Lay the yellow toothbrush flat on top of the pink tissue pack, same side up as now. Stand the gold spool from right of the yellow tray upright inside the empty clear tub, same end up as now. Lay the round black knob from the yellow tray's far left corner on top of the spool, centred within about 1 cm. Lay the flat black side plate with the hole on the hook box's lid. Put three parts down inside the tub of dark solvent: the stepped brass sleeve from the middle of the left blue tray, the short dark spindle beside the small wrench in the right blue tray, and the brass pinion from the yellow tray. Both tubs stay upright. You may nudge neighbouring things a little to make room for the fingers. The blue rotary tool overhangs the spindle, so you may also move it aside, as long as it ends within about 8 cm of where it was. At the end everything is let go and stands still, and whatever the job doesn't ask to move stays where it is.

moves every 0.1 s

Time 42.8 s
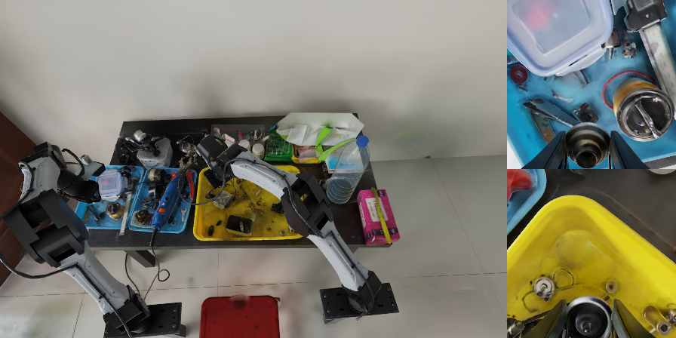C557 R465715382473590533577500564030 L366711361506599512596498472029

R524466488504502503500 L542476495503498503500
R527473489504502503500 L539478497504497504500
R528477490504503503500 L538477497505496504500
R528478489503503502500 L538476497505495504500
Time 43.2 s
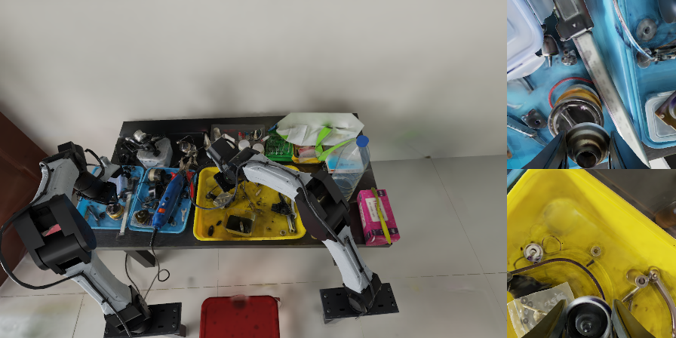C557 R474713377474590534578500562030 L380710359507599510596496471029

R527477489503502502500 L537477497505495504500
R527477490504502503500 L537479497505495504500
R527478490504502503500 L537480496505495504500
R527479489504502503500 L537480496505495504500
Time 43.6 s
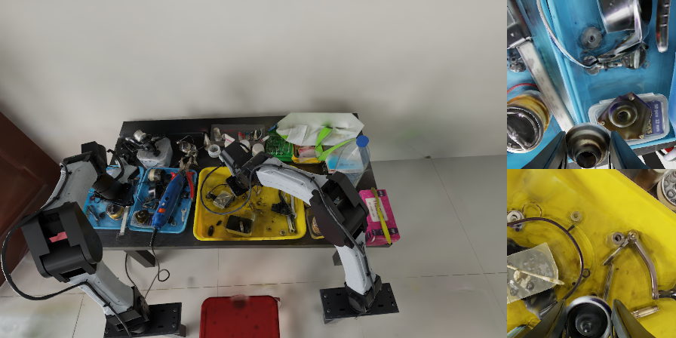C557 R484712372475591534580500560030 L394710356506599509596496472029

R526480489503501503500 L537480497506495504500
R526481488503501503500 L537480497506494504500
R526481489503501503500 L537481497506494503500
R526482488503501502500 L536481497506494503500
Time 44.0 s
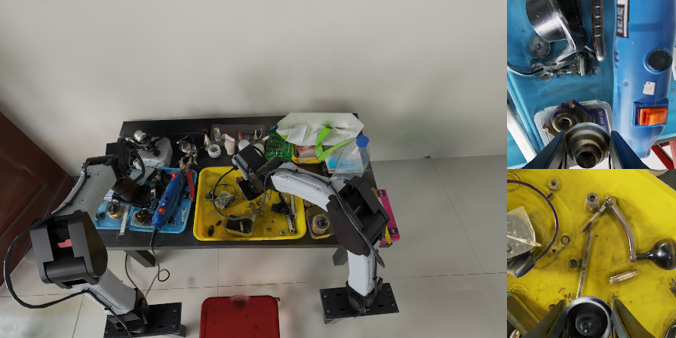C557 R494711368476591534582499558030 L408709354505599509596497472029

R525482488503501503500 L536482497506494503500
R525483488504501503500 L537482497506494503500
R526484488503500503500 L537482497506494502500
R526485488503500502500 L536482497506494502500
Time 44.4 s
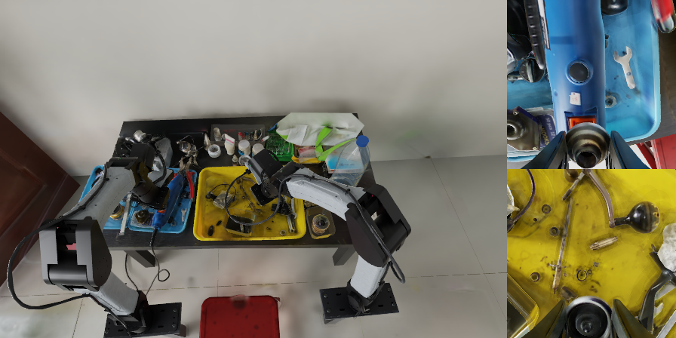C557 R504710363477591535583499556030 L422709352504600508596498473029

R525486488503500502500 L536482497506493502500
R524487487503500502500 L537482497507493502500
R525487488503500502500 L537482497507493501500
R525487488503500503500 L537482497507494501500
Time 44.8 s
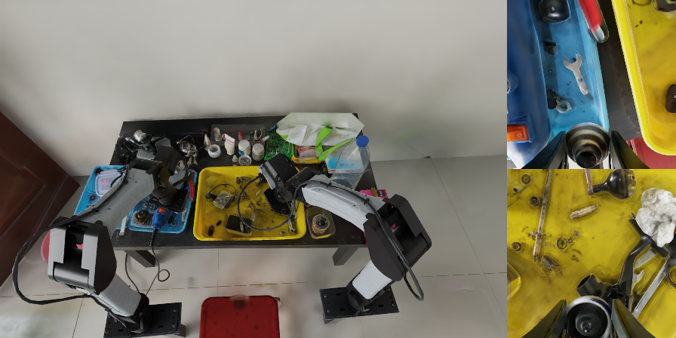C557 R512709359478591535584499555030 L435709350504600508596498473029

R525488488503500502500 L537482498506494501500
R525489487503500502500 L538482499506494501500
R525490487 L538482502507493500500
R526491486502500501500 L539483503506493500500
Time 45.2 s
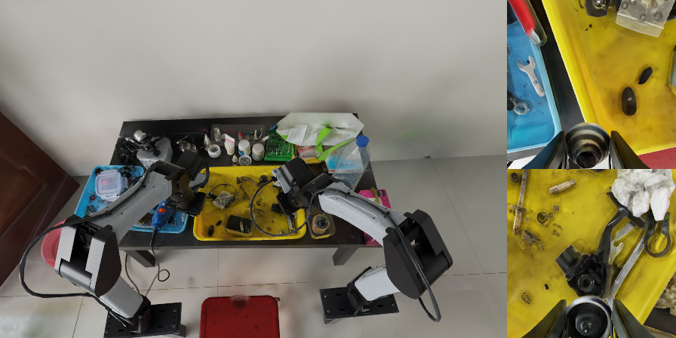C557 R523708355478591536585499552030 L449708347503600509597499475029

R526491485 L539484502506493500500
R527493484501500501500 L541484503506494500500
R527493484 L541483502506494500500
R526494484501499501500 L541483503505494500500
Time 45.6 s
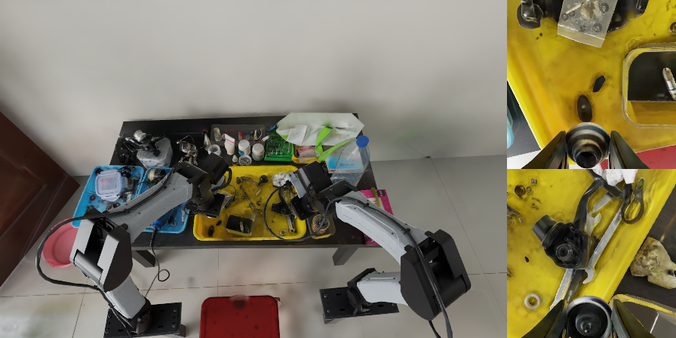C557 R533707350479591537587500550030 L463709346503600509597500476029

R525494484501499501500 L541483502505494500500
R525495484 L541489503506494499500
R526496484500499500500 L540494503506494499500
R524500485 L530505504506495499500
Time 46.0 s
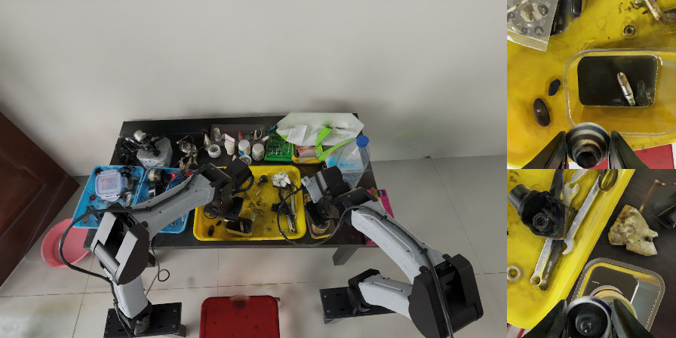C557 R543707345480591537588500548030 L476711343501600508597500477029

R522505487 L524513507506495499500
R516512489501498501500 L514517508506496499500
R510514492501497501500 L505520505504497501500
R505513496502497501500 L500519503503497502500
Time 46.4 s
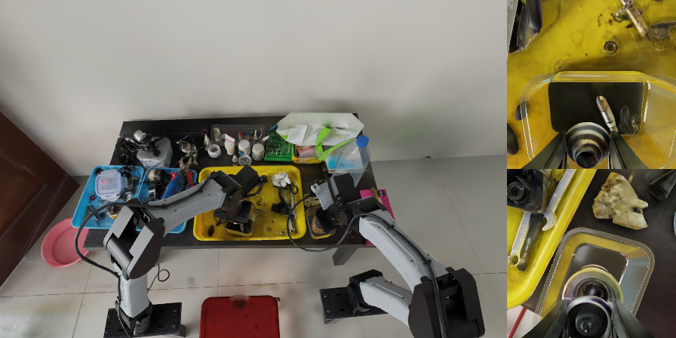C557 R549712342481592535588500547030 L481720345503599510598499480029

R501505499502497501500 L500508503504498501500
R499504500502498501500 L500504503504498501500
R498503502503498501500 L501503504505499500500
R499506501 L502504505504499500500
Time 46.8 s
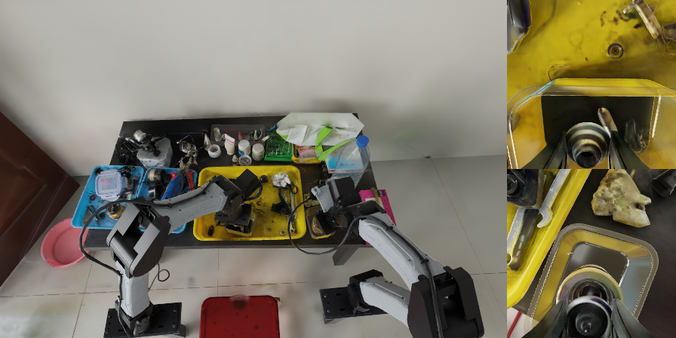C557 R549715342480591536588500548030 L481724345503599510598499481029

R499506500 L501504503504499501500
R499505500 L501502504504499501500
R499506500 L501501504504499501500
R499506501 L502501504504499501500
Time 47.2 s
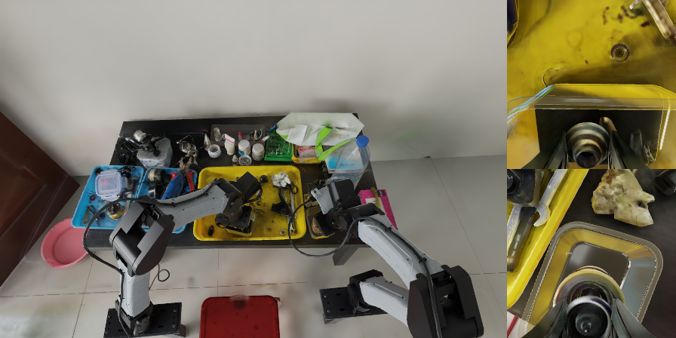C557 R549717342480591537588499548030 L481728345503599510598499481029

R499506501 L501501504504499501500
R498503500 L501498504504499501500
L500498503503499502500
L499498502503499502500
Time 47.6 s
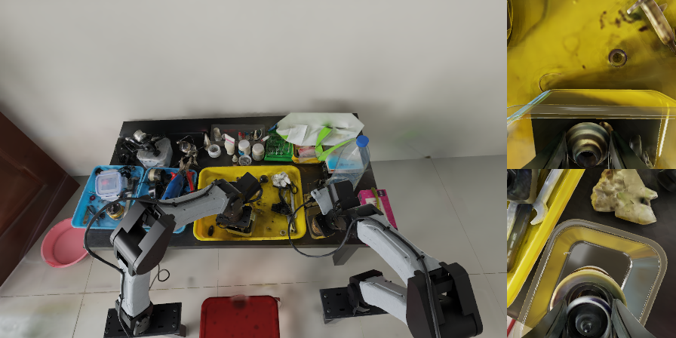C557 R549718342480591537588499548030 L481728345504599511598499481029

R498499501 L499497502503499502500
R498499501 L499497502503499502500
L499498502503499502500
L499498502503499502500
L499498502
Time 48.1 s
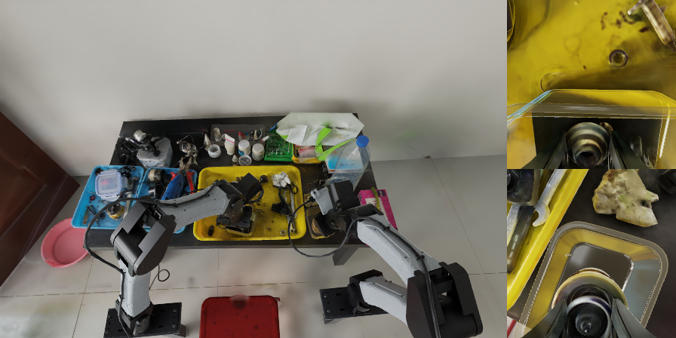C557 R549718342480591537587500549030 L481728345502599512598500481029

L499498502
L500498502
L500498501
hold
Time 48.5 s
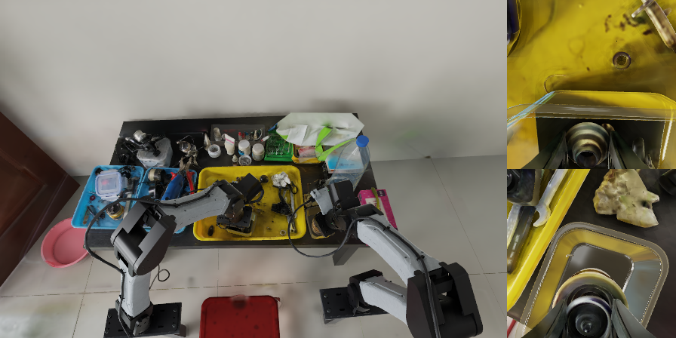C557 R549718342479591537587500549030 L481728346501599514598502481029

L501498500
hold
L501498500
hold
L501498500
L501498500
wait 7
R500500500500500500514 L501499500500500499514
R500500500500500500509 L501499500500500499509
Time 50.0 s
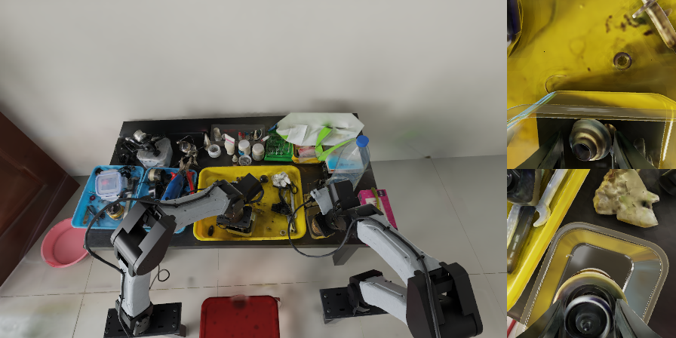C557 R549718342479591537587500549037 L481728346501599514598502482037

hold
hold
hold
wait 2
R499489504 L502492503
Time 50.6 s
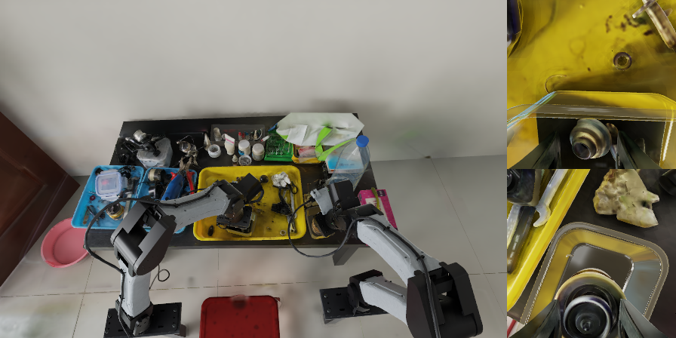C557 R549718342480591537587500549039 L481728346501599514598502482038

R498478507 L504484505
R497465509 L506470506
R495454514503501501500 L510457510
R488459516503506501500 L509450510503500497500
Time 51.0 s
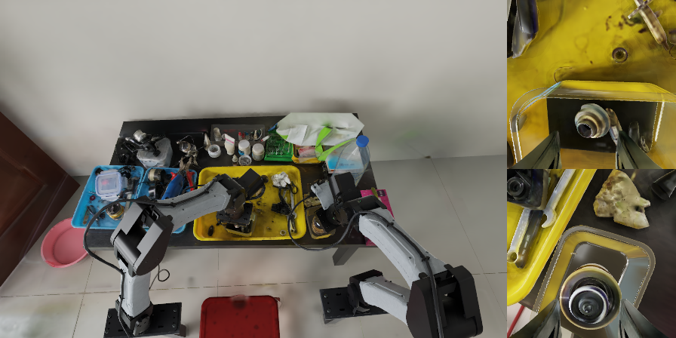C557 R548711343480592534587501549039 L481722346498599511598504481038

R482465518502511501500 L507447509503500496500
R474477519500518501495 L501451507503500496500
R472488521497524500495 L495457506503500496500
R470494522497529500495 L486467503503501497500
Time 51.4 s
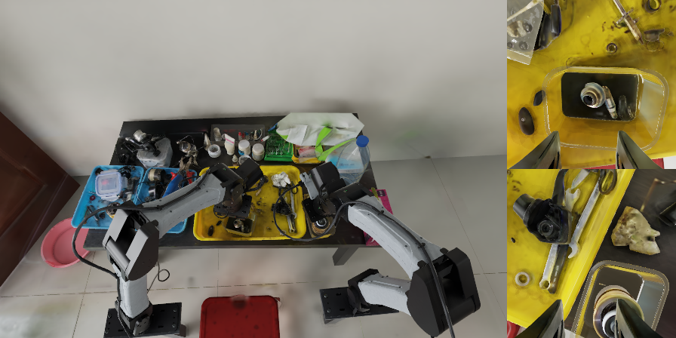C557 R538705347483592534592502540035 L480709346500599512598502481038

R471494524497531499500 L479473504503500497500
R471494524498532499500 L471480502
R470494526499533500500 L466489497
R469494525500532500495 L464494495
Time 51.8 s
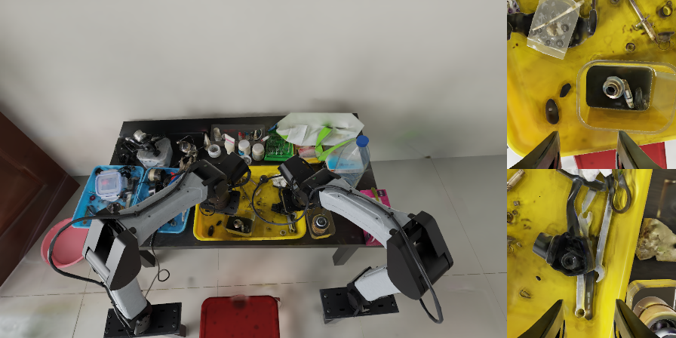C557 R526706353493595532599502515032 L472703346502599515598501483038

R469494525500532500495 L465495495
R468494525500532500495 L465494495
R467495525500531500500 L466494494
R466496525500531500500 L466494494
